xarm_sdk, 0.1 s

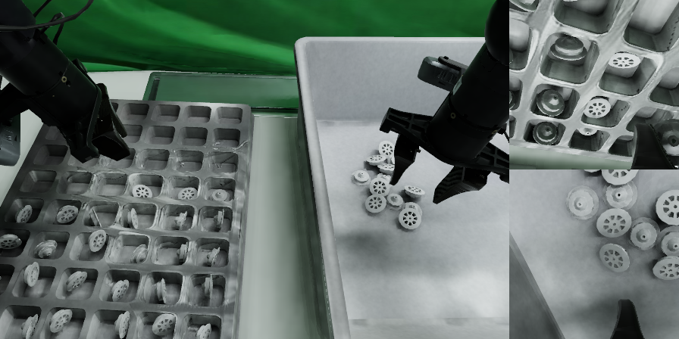R 380 -159 95, 7 16 -99, -35 -92 -17, 47. L 425 209 108, 17 -34 -92, 95 32 6, 25. Camera 29 33 509, 66 1 -75, 2 -100 1
right.set_servo_cartesian([380.4, -158.6, 95.3, -170.1, -0.7, -21.2])
right.set_gripper_position(403)
left.set_servo_cartesian([424.9, 209.2, 107.5, 176.5, 22.3, 107.3])
left.set_gripper_position(212)

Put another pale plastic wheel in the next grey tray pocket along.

right.set_servo_cartesian([379.5, -164.3, 78.7, -175.2, -0.3, -23.6])
right.set_gripper_position(406)
left.set_servo_cartesian([426.2, 222.5, 96.4, 177.8, 18.6, 109.1])
left.set_gripper_position(42)
